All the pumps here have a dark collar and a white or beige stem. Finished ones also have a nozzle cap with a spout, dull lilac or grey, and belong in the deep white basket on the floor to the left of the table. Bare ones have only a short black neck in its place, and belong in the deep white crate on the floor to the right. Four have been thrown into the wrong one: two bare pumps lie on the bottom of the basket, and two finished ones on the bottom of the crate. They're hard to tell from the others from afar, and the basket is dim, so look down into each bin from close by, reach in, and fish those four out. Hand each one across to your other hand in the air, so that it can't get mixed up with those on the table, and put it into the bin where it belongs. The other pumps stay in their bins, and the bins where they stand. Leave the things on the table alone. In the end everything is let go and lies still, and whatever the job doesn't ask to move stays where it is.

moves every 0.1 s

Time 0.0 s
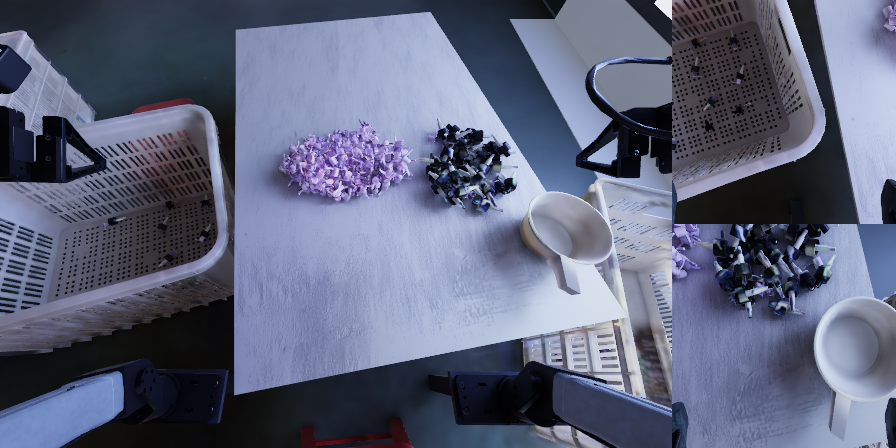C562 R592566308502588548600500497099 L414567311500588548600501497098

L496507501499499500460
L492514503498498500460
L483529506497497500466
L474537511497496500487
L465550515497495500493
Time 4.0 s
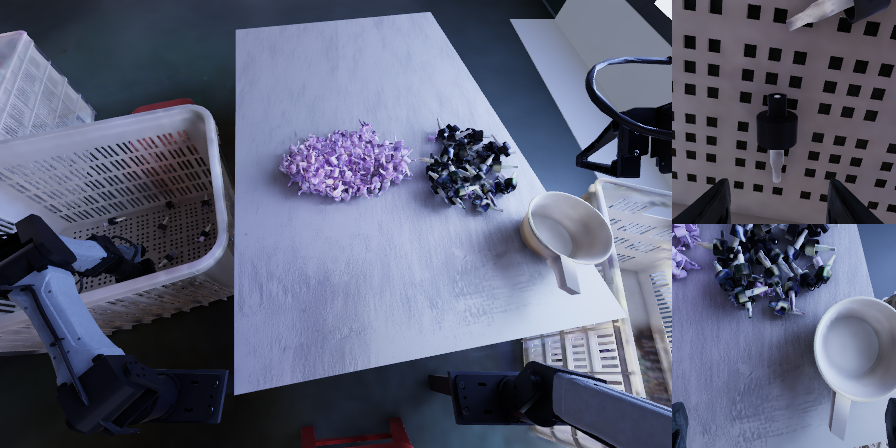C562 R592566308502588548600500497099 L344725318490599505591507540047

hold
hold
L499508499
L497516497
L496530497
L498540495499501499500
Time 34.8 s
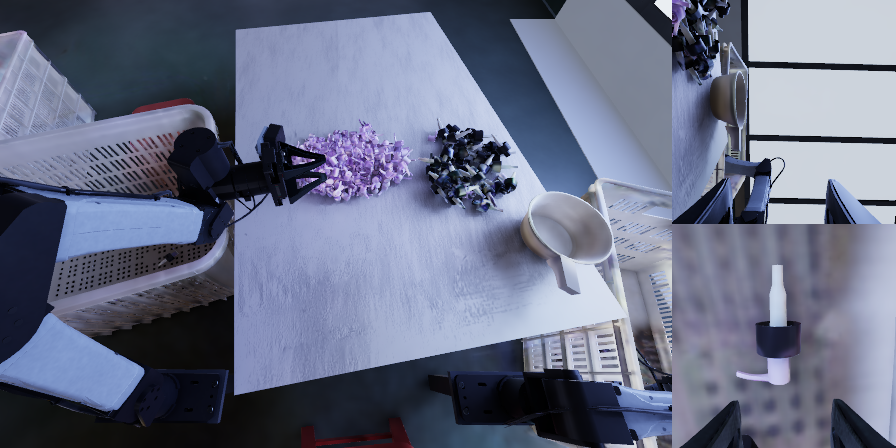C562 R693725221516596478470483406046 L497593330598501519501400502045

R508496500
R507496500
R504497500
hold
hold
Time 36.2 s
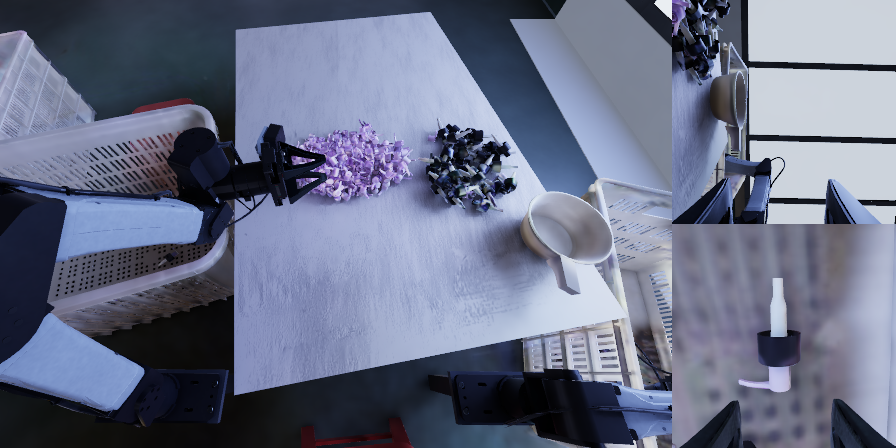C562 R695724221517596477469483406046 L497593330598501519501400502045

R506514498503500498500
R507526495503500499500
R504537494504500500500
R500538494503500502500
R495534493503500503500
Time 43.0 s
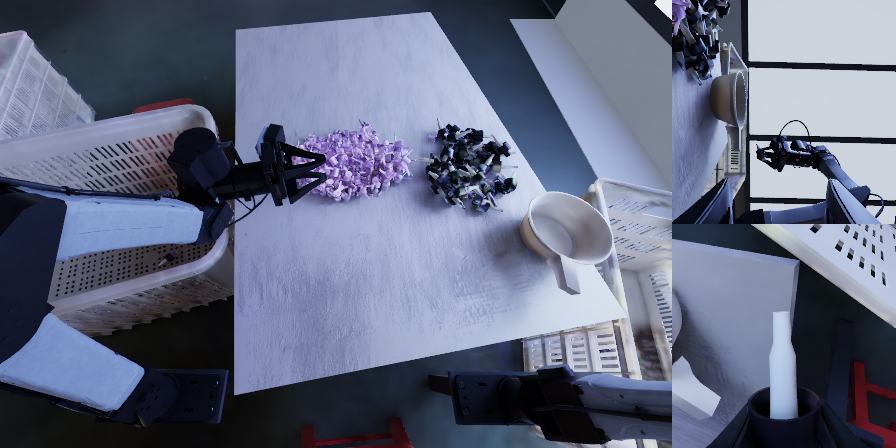C562 R642612264472593526525533409029 L497594330598501519501400502045

R415462547519491513490
R414467547518492513490
R414471547518493513490
R414475547518493513490
R415478546518493514490
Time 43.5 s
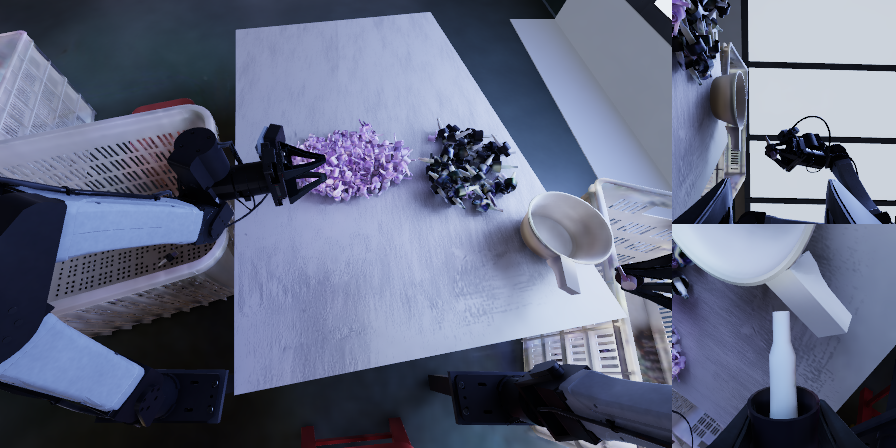C562 R610602282459583537536552422029 L497594330598501519501400502045

R417482546518493514490
R420484547519493514490
R421486546519493516490 L500500500501501500500
R422485546520492517490 L500500499500502500500
R423485546520490520490 L500500499500504500500
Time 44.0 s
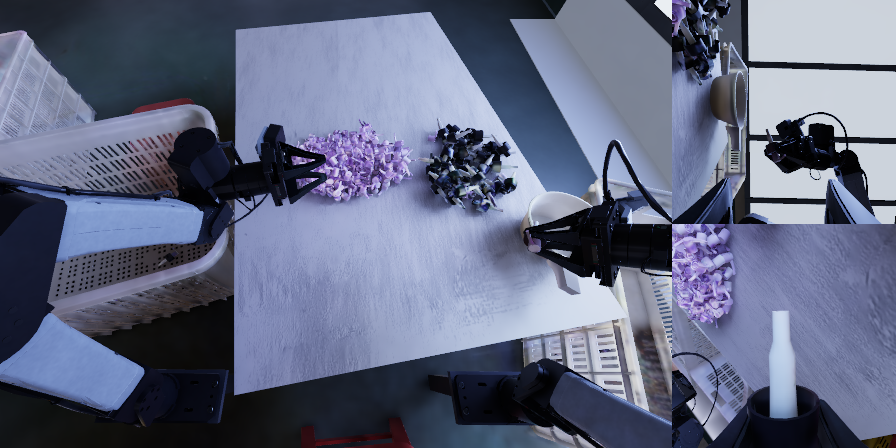C562 R577599298441569541540570441029 L498594330598501519501400502045

R423484546520489521490 L500500499501506500500
R422483546520488522490 L501499499501509500500
R421481546520487522490 L501496500502510500500
R420478545522487523490 L500494501502510499500
R420477544523487524490 L498494501502511500500
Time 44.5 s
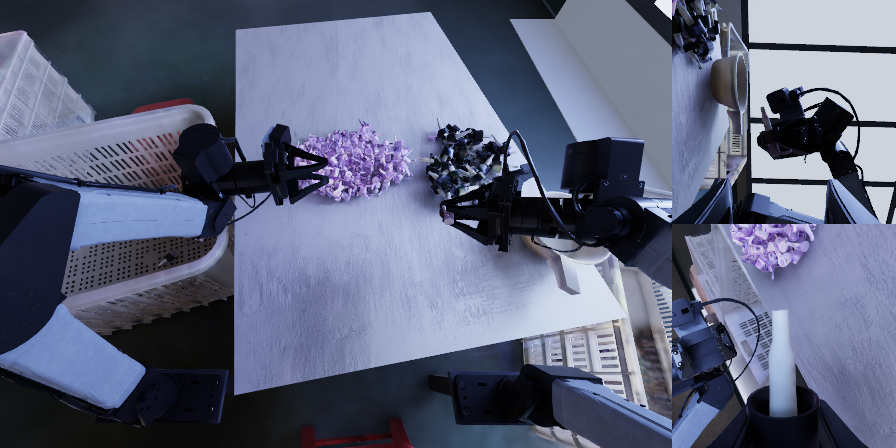C562 R545600311420547536533586461029 L498595329600501509501400503045

R418476538524487525490 L498496500501510500500
R415471534526487526490 L498496500501510500500
R418467526527488527490 L498496500501508500500
R421466518527489527490 L499497500501507500500
R436467511525492524490 L498497501501504500500
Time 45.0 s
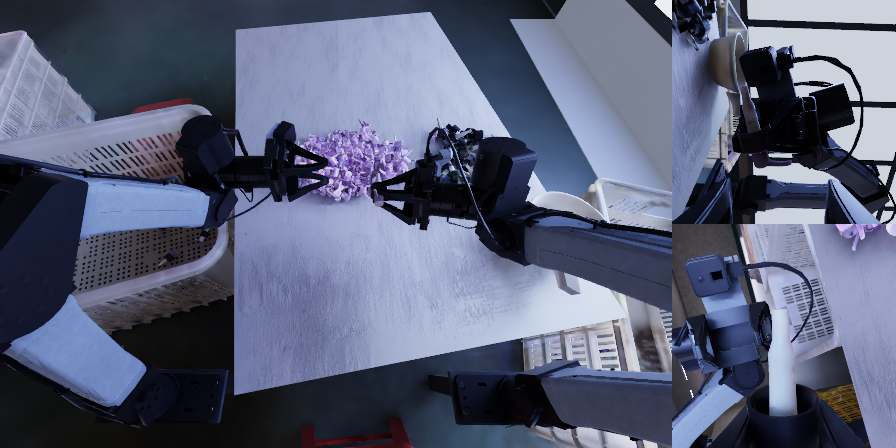C562 R516601321407522528516597480029 L499594328600501500501400502045

R451468506522495521490 L498497502
R474468503518499516490 L498497503
R491469503515501512490 L498497504
R498474502512502508490 L498497503
R499483500509501505490 L499498502
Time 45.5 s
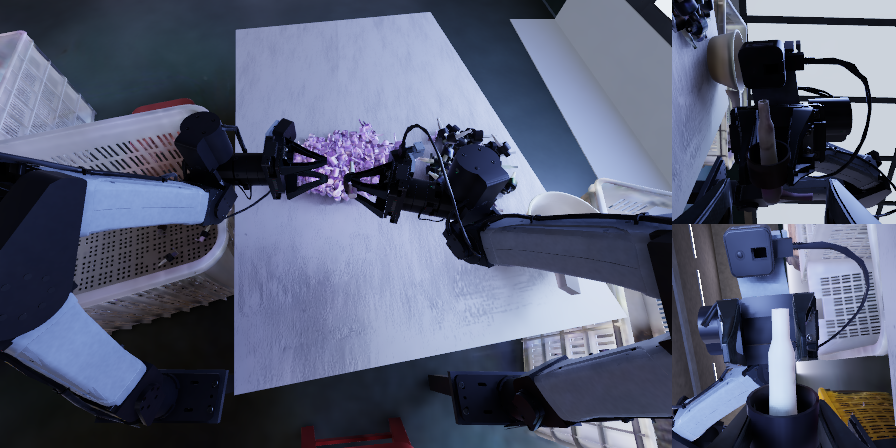C562 R507595322404505527503600493029 L498594329600501498501400501045

R499489499506500503490
R499492498505500503490
R499494498504500502490
R499496498503500501490
hold
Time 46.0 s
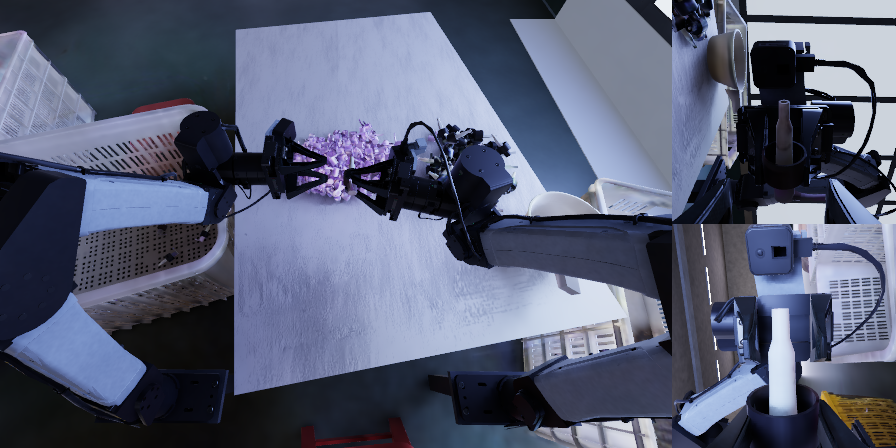C562 R507593322404502527501600497029 L498594329600501498501400502045

hold
hold
hold
L511499503
L522497505
L531498505
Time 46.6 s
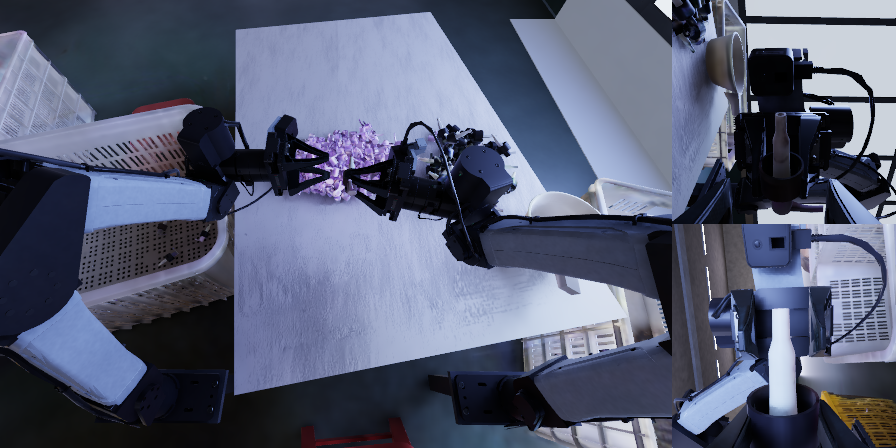C562 R507593322404501528501600498029 L499593330600501498501400501045

L537499501
L531502499
L523502501
L513502503499497500500
L507501504
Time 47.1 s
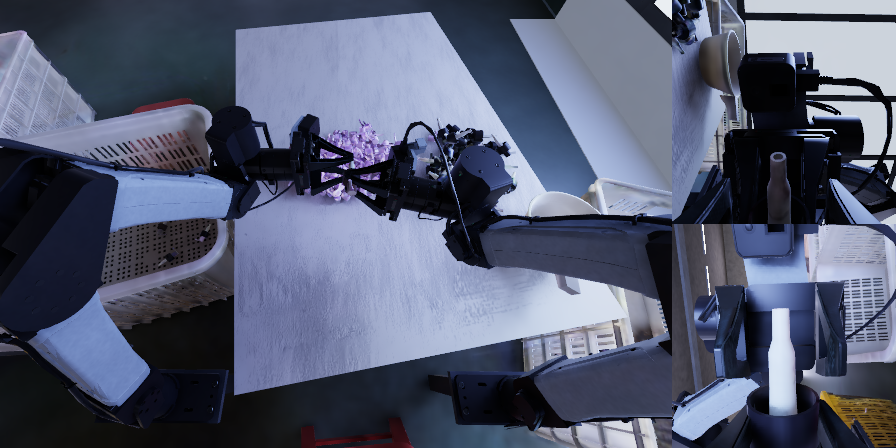C562 R507593322404501527501600498029 L509593330600501497501400501045

L505501502
L504500500
L504499500
L504499499
L504499499
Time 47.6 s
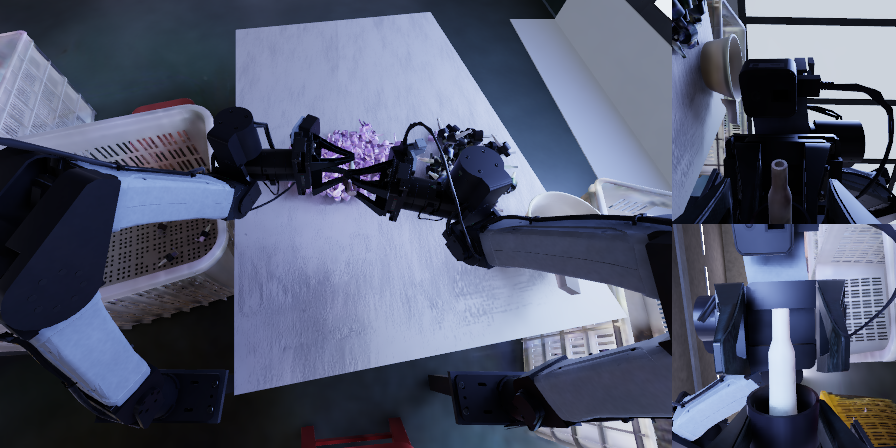C562 R507593322404502527501600498029 L510593330600501498501400501045

L503499499
hold
hold
hold
hold
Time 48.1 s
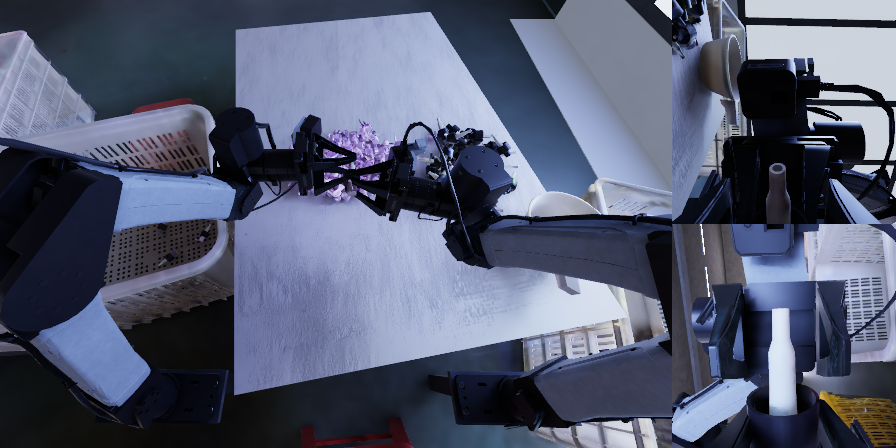C562 R507593322404502527501600497029 L511593330600501498501400501045

L500499500500501500460
L500500500500501500460
L500500500500501500475
L500500500500500500493
L500500500500500500493
L500500500500500500493
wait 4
R500500500500500500518 L499500500
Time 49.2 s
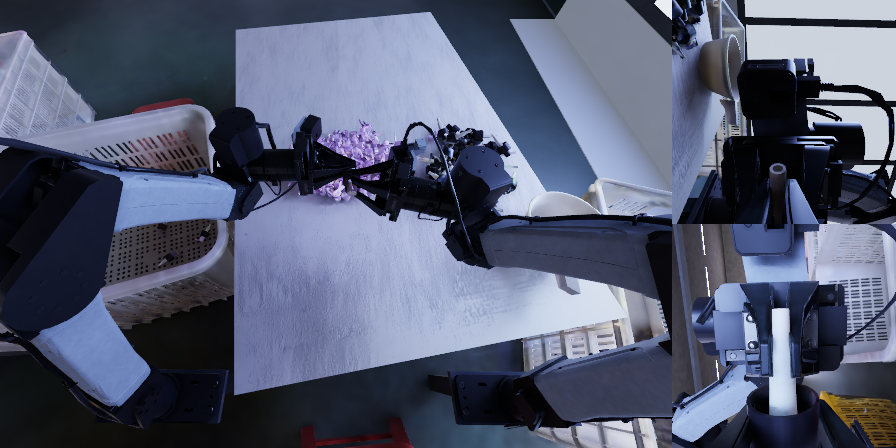C562 R507593322404502528501600498030 L511593330600501498501400501008

R500500500500500500518
R500500500500500500516 L496499500500500501493
L493499500499499502493
L482500500498497504493
L473499499497496506493
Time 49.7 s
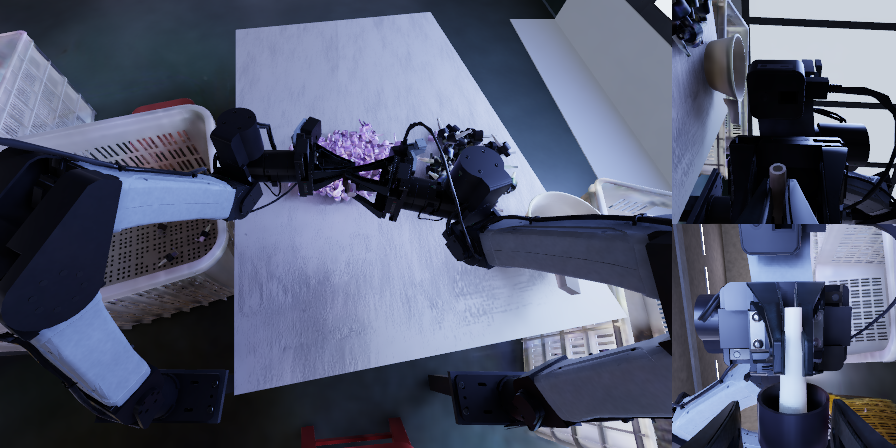C562 R507593322404502528501600498046 L510595331600503499503400504008

L453500498496493510493
L439503496494491513493
L426513492491489516493
L419525488488488518493
L416538483485487519493
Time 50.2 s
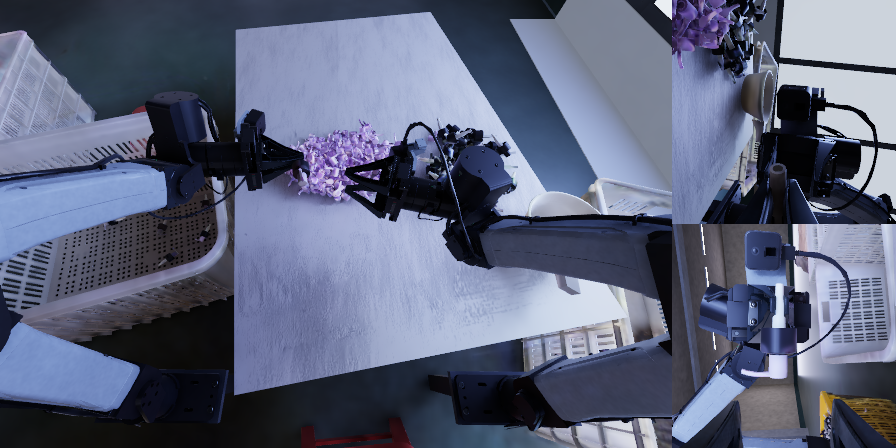C562 R507593322404502528501600498046 L484594335597519517517402510008

L416545480483487519493
L419549477483488519493
L421547477483489518493
L423543479485491517493
L424543481485492517493
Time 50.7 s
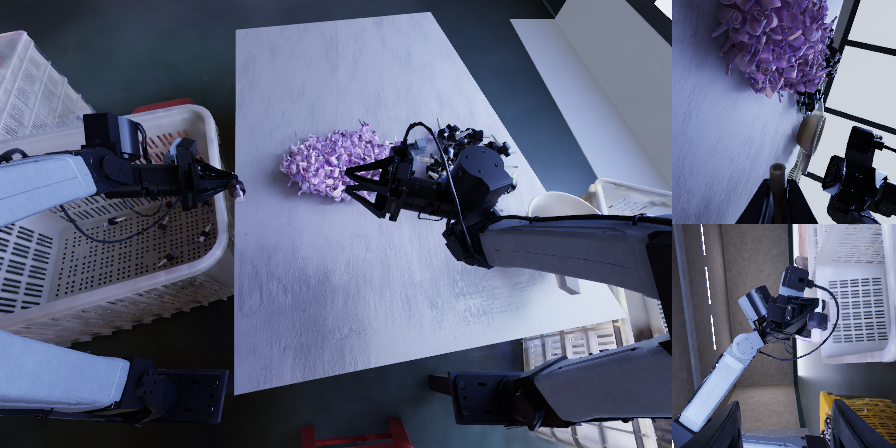C562 R507593322404502528501600498046 L453608335586541531533410530008

L426549480483494515493
L428551477482495514493
L431552478483497513493
L433551478483497513493
L436553479483498513493
